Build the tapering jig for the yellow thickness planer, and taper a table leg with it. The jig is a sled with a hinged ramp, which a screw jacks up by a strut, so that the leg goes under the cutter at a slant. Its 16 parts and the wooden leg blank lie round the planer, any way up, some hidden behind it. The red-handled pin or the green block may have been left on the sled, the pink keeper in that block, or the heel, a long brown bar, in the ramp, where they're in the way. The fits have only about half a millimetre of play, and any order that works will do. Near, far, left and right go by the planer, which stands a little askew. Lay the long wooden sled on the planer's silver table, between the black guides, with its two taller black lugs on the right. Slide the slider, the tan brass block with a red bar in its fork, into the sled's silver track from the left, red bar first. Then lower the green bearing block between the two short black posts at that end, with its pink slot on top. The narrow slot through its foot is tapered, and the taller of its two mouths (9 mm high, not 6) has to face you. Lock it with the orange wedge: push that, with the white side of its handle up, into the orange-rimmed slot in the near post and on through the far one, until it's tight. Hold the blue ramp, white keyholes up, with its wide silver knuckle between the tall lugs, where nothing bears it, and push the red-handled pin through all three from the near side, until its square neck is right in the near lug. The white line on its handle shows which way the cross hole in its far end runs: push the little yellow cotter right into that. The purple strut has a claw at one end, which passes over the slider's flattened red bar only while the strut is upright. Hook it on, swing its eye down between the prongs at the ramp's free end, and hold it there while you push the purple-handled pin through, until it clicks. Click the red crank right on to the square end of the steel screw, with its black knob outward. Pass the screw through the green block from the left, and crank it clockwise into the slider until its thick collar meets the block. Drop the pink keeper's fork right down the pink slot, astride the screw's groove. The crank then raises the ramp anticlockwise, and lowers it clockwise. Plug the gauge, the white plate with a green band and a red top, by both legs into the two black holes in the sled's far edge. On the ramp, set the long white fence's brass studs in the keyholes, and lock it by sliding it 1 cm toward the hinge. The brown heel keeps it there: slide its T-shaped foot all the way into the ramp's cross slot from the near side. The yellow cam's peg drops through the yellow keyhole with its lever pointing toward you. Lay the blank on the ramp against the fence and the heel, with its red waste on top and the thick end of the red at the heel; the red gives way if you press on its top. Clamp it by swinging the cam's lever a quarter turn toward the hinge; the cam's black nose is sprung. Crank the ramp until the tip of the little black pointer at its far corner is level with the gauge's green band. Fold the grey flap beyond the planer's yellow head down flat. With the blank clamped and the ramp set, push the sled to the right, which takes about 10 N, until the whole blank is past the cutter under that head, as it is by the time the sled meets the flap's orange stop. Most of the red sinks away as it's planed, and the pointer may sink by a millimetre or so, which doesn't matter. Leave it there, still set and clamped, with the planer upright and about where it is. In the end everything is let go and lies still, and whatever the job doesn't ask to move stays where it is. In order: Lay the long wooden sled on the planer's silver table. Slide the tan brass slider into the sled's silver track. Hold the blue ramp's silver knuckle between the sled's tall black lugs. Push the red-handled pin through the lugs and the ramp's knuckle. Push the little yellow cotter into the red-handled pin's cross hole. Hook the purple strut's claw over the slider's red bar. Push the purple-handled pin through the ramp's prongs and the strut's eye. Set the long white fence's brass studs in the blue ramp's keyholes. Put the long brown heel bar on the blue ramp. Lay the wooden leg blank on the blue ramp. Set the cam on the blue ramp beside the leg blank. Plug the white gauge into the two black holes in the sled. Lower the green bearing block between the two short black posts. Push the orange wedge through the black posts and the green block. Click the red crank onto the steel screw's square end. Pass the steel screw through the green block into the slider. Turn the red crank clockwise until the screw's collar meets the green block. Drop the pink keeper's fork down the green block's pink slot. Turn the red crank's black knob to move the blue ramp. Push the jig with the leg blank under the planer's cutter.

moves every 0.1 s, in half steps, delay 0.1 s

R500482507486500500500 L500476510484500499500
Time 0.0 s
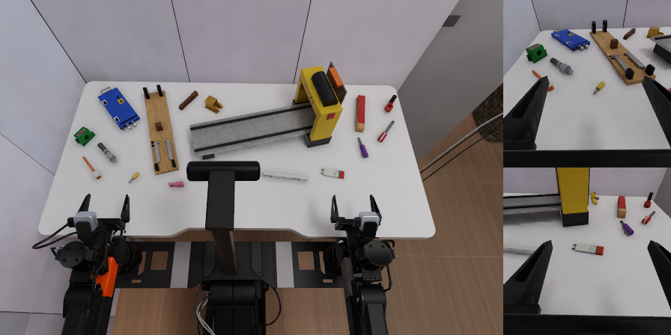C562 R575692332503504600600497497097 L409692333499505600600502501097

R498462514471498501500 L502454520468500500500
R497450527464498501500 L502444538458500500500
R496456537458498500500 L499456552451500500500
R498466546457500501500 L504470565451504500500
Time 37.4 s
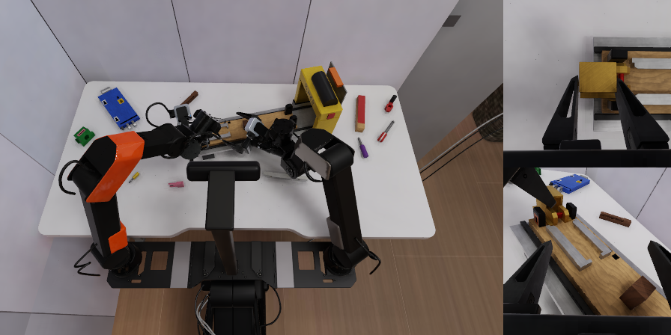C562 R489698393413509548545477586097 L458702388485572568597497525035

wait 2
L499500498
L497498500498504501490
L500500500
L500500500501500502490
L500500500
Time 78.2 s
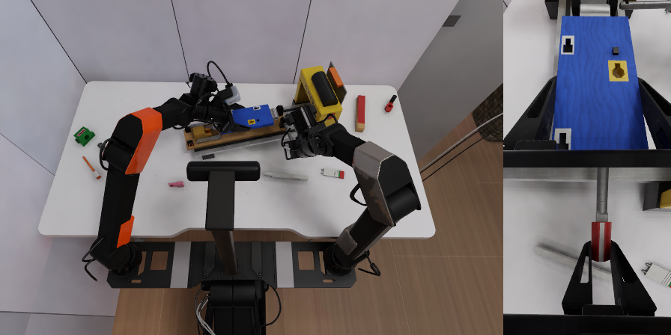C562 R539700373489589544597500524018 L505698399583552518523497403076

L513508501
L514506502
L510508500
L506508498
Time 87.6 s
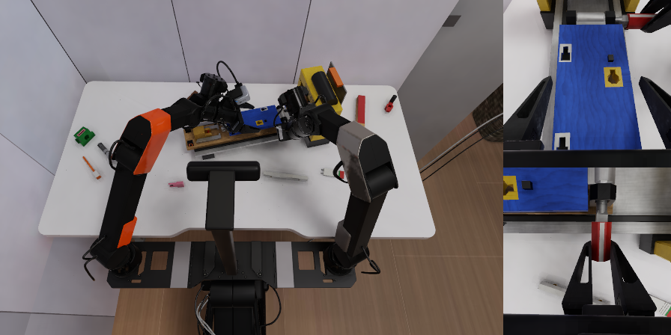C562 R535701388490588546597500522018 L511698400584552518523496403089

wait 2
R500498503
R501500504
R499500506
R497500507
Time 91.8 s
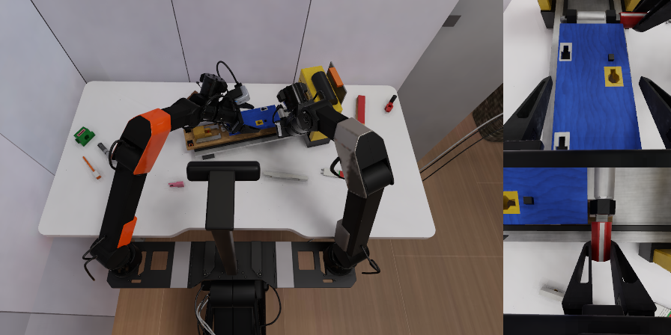C562 R535701391490588546597500522018 L511698400584552518523496403089

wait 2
R500500503
R499496508
R499498508
R497500509
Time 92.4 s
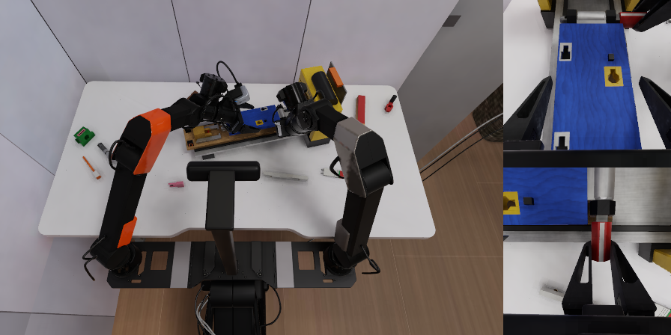C562 R535700392490589545597499523018 L511698400584552518523496403089

R495500511
R493498515
R495498513
R494498509
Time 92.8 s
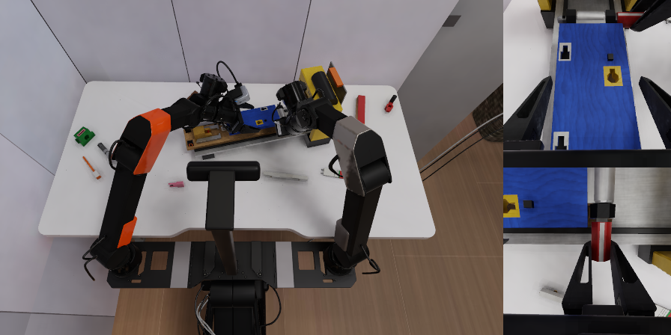C562 R534701393490589545597499522018 L511698400584552518523496403089

R496498505
R498498504
R498496504
R498498504
R498498504
R498498504
R498498504
R498496504
R498496504
R498498504
hold
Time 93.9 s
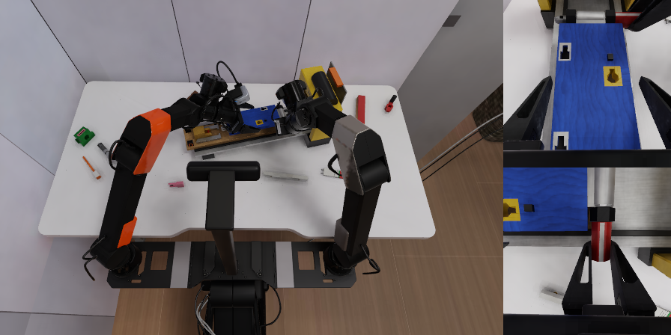C562 R534700393490589545597499522018 L511698400584552518523496403089

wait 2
R498498501503500500516
R498498501503500500516
R502500499500500500512
R510510486493500497500
R507510485493500497500
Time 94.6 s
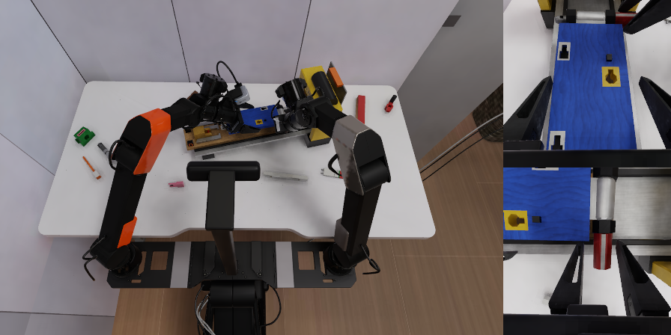C562 R533699395488587548597501523032 L511698400584552518523496403089

R505508489
R503506493
R502504496
hold
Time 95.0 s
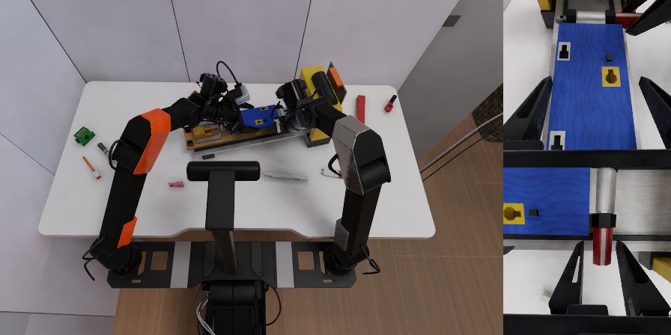C562 R534700394489588546597500523032 L511698400584552518523496403089

hold
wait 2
R502480489 L489484498
R504460478 L479468498
R520454466508504501500 L457462501500496503500
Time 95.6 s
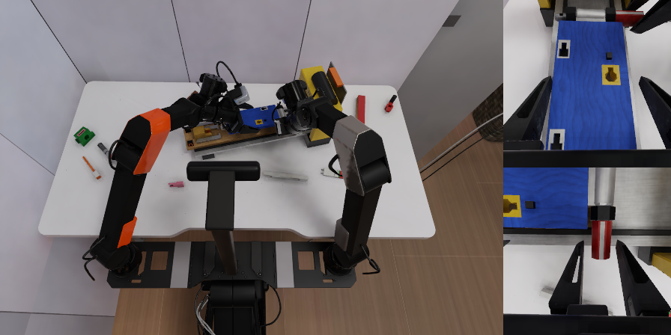C562 R535698391490589544597500523032 L509698399583553517524495403089

R535458456514506502500 L442458504499492506500
R547470445516508501500 L427470504499488508460
R548470447518508505500 L422482503497486509460
R549472449518508505500 L420492500495486511460
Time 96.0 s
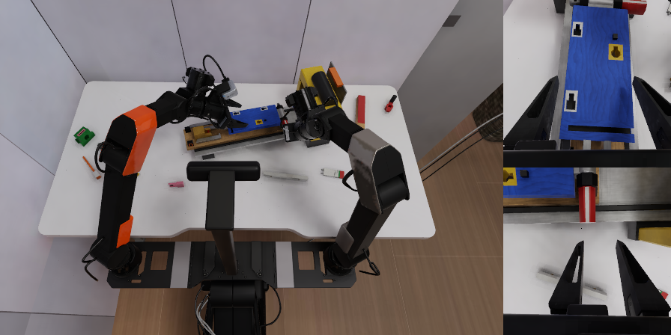C562 R542694382491585552598499519032 L497694400578558521531493405057

R536476465514506502500 L446490499499490508474
R535478466514506502500 L445492494497490509486
R542480459516508501500 L436498489494488512500
R551482447516510501500 L422500486492484513500
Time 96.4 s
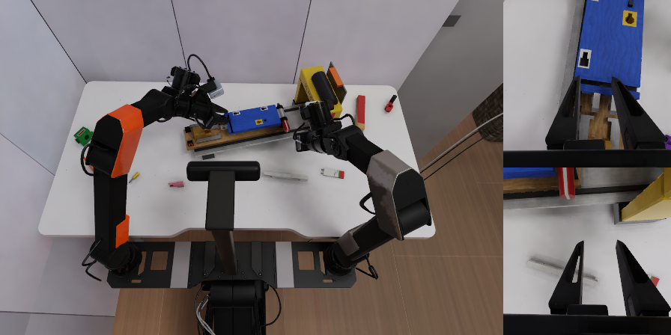C562 R549691375493581558599498514032 L485695399572565524539492408031

R534480464514506502500 L445494492497490507500
R535480466515506504500 L448494485497490509500
R542482459517508503500 L439500479495488513500
R551482447516508501500 L426504474491486516500
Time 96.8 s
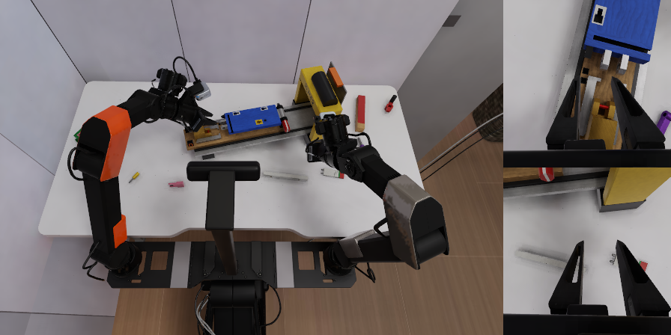C562 R557689367495576565600498509032 L474697396564572527547491412031

R534480464514506502500 L449496482496490508500
R532478466515506504500 L452498480496492508500
R539482458517506503500 L442506472492490513500
R549482449518508502500 L429510469490486517500
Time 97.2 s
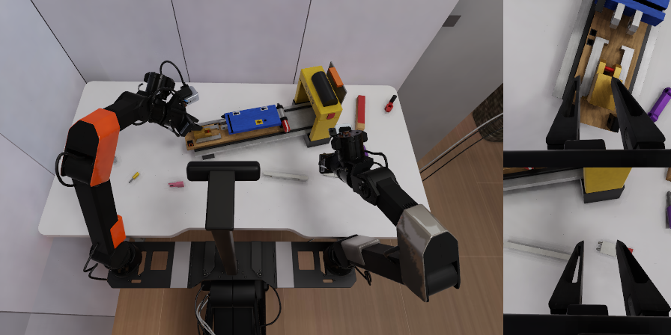C562 R564687359498571571600498505032 L463698393556578527554490416031

R534482464514506502500 L448506475494490512500
R534480464514508502500 L449512472492490513500
R541484457516508501500 L443514467489490515500
R550484446518510502500 L434512461489488515500
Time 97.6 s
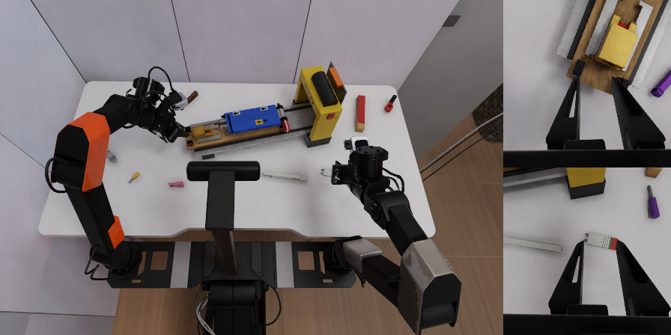C562 R572685351499565576600499502032 L452702387545585525562490422031

R537484462514508502500 L456504475495492511500
R522488482508510501500 L456506472494492512500
R505494497 L447510466490490514500
L434516458487488516500
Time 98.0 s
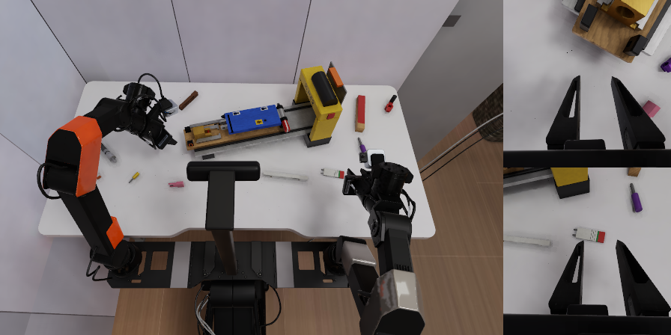C562 R576683347501560580600500498032 L442705381535591522568491427031

L456508472492492510500
L458508471494492512500
L448512463490490517500
L439516455485488517500
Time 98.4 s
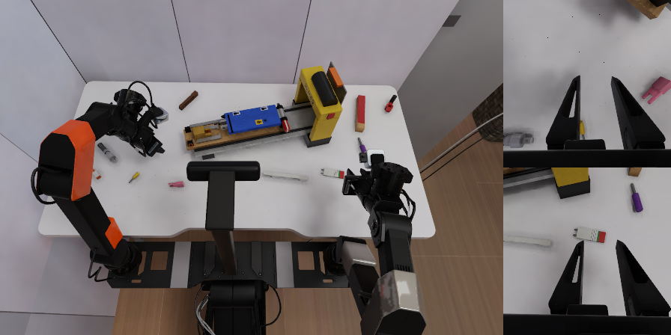C562 R576683347501560580600500498032 L432708375524595517574494432031

L461508471492494510500
L461510469492494510500
L450514459489492515500
L445516456484490516500
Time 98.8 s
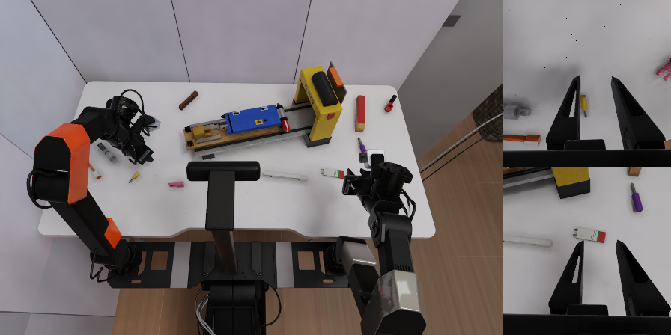C562 R576683347501560580600500498032 L423711368514598511578496437031

L462508470490494510500
L470506475493494507500
L473506475494494509500
L473506475491496508500
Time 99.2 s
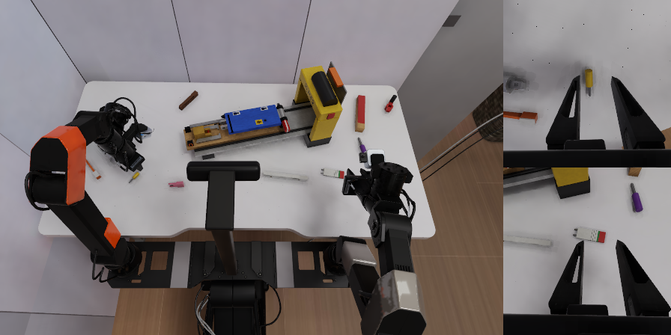C562 R576683347501560580600500498032 L416713363507600505581498441031

L479506480495498506500
L481506484496498505500
L485504486495498503500
L488500489495498503500
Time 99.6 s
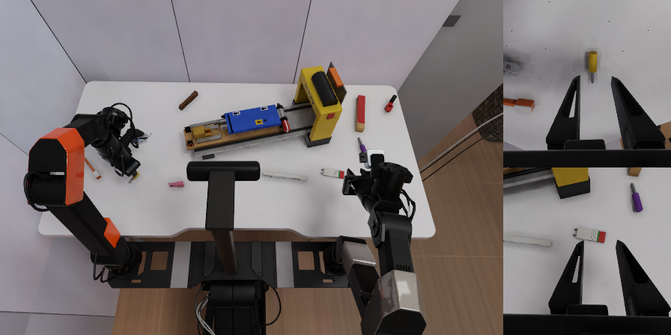C562 R576683347501560580600500498032 L412714359503600501582498443031

L488502489
L489504491498498504500
L488504489496498505500
L494500495
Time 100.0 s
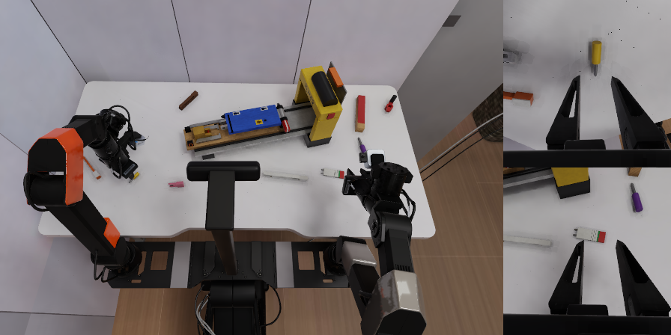C562 R576683347501560580600500498032 L410715357500600498583499444031

hold
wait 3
L500512497500498500500
L503522498
L505524497
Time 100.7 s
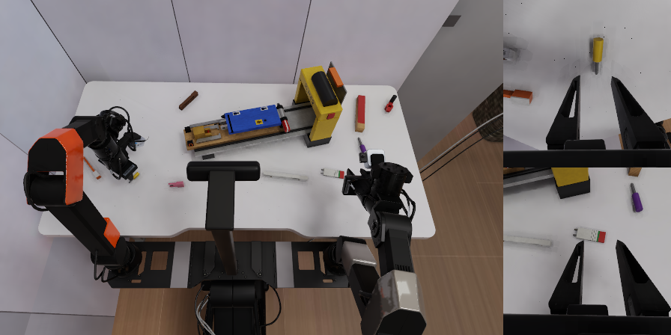C562 R576683347501560580600500498032 L409717357500600498583499445031

L505520497502498499500
L504518499500498500491
L504516499500500500491
L504516502500502500495
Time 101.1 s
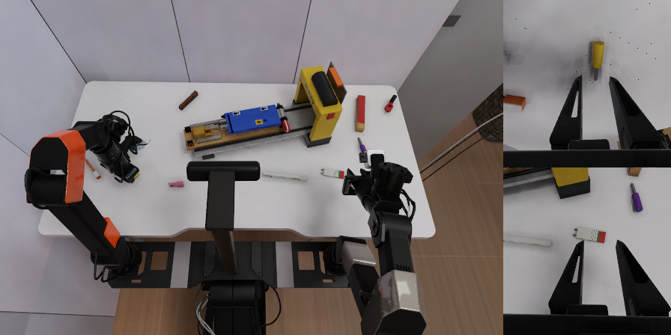C562 R576683347501560580600500498032 L410720356500600498584499446023

L503518500
L503516500
L502510499499500498478
L503504500500500500478
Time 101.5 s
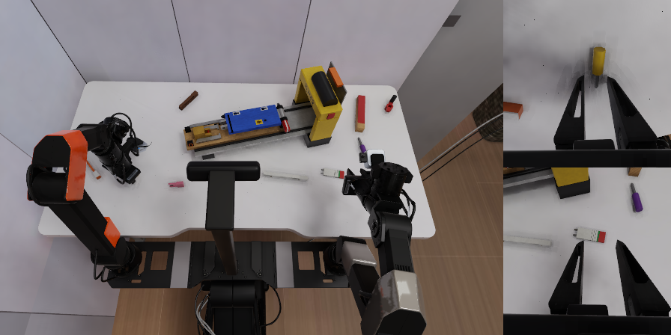C562 R576683347501560580600500498032 L410722356500600498584499446009

L503502500500500500491
hold
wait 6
R472500512498496504500 L501488502
R443500523497494509500 L502474503502502499498
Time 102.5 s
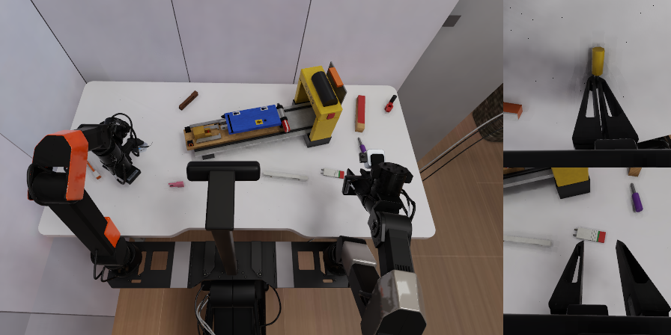C562 R576683347504561579600502494032 L410722356499600498584499446003

R417498531496482512500 L502462503
R442502521496484508500 L502470503
R447506522495488506500 L521472510507504493498
R438506523494492509500 L541474513510506486498
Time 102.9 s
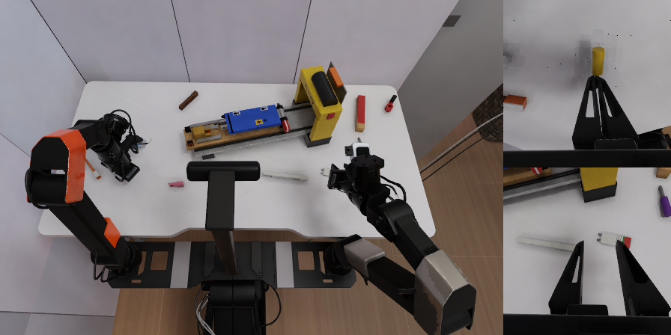C562 R564683351493561579600509502032 L411718357501600498584498445003

R422506528495488511500 L549470517513508484498
R448508519495492506500 L531476510509506489498
R449508521493492505500 L535478512511506488498
R438506526494492509500 L549476517513508484498
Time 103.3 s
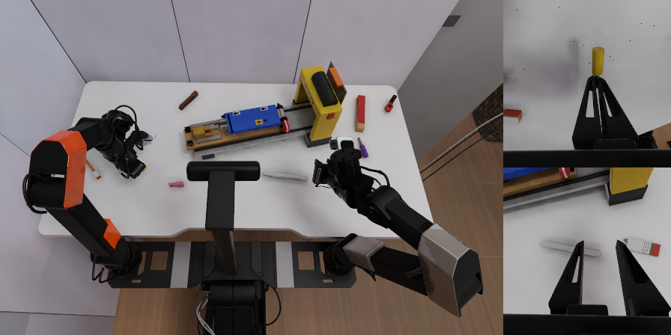C562 R553683355484562577598516507032 L419715359511599503581493442003

R425506528495490511500 L559472522515510480498
R450510520495494506500 L537478515512508486498
R449510518495492506500 L536480514511508488498
R437506522494492509500 L549476517513508484498
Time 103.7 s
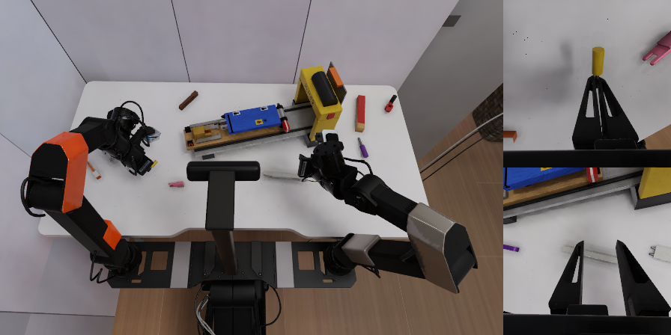C562 R542684359477562575597523511032 L428712362522597509577489437003

R423506527494490512500 L558474520513510481498
R448508519495492506500 L539478514511508488498
R449512521495492506500 L538480513511506488498
R436508523494492509500 L550476516513508484498
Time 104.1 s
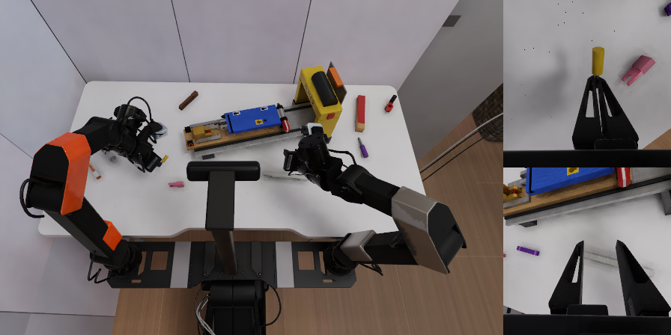C562 R531684363468562571594531515032 L437709365532594515572486432003

R425508528494492512500 L559472518515510480498
R448510519495494506500 L538480510510508486498
R450512520496494505500 L537482511509508489498
R437508522494492509500 L546480514511508485498
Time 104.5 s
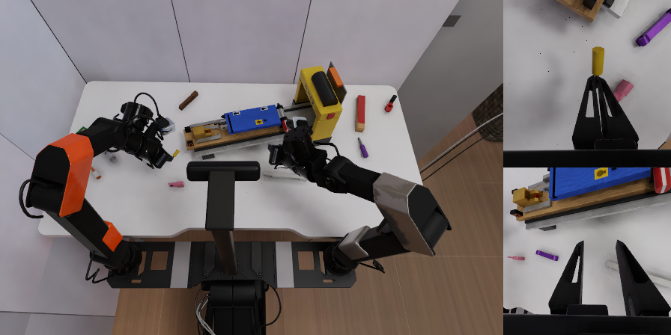C562 R520684367461562568591537518032 L446706368543588519567484427003

R423508527494490512500 L557478516512510479498
R448512519495494506500 L538484510508506487498
R449514518495494506500 L536486509506506488498
R437510522495492511500 L548482513509508484498
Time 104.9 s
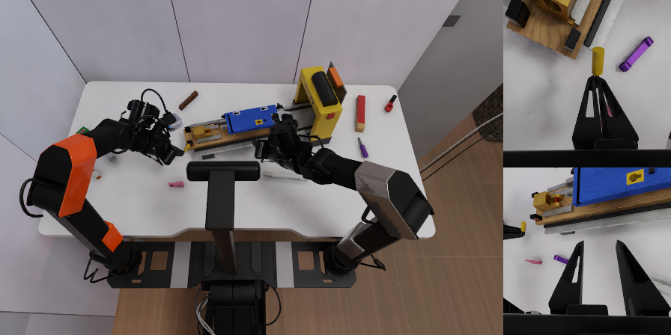C562 R509684370453561565587544521032 L456702371553582523561482423003

R425508528496490512500 L559480518512510482498
R450514520496494505500 L538488510509508489498
R450514520495494506500 L536488509508508487498
R437510522494492509500 L545484512509508484498
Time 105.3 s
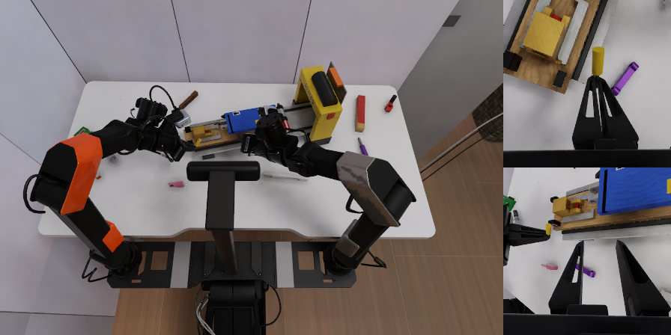C562 R498685374446558561583551524032 L465699374563574525555481418003

R432508525495492511500 L550482516510508483498
R448516519495494506500 L538488510506508488498
R474516511 L533490509506506491498
R488508504 L531488510506504491498
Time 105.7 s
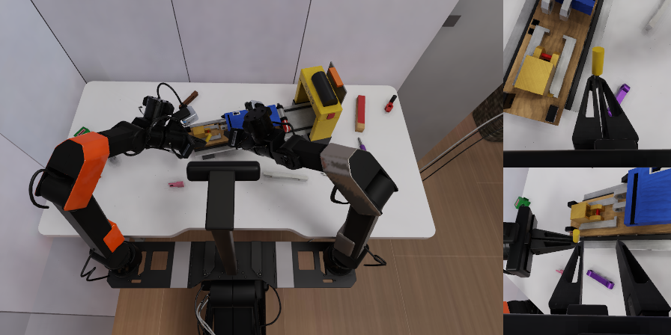C562 R488685378441556558579556526032 L473697376570566526549481415003

R496504501 L530488508506506491498
L522490507504504492498
L518492505503504493498
L515492504503504493498
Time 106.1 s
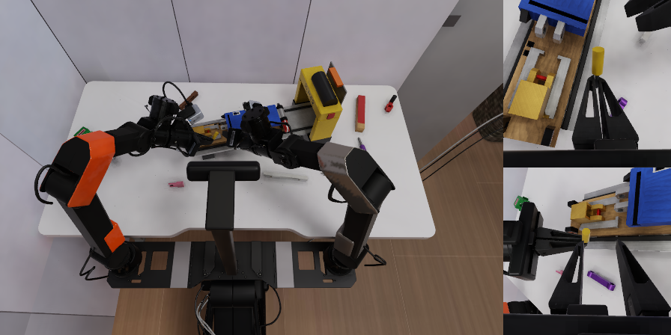C562 R488685378441557557579556526032 L478695377575562526545481413003

L513492505504502495498
L513492505504502495498
L515492504504502495498
L509494503
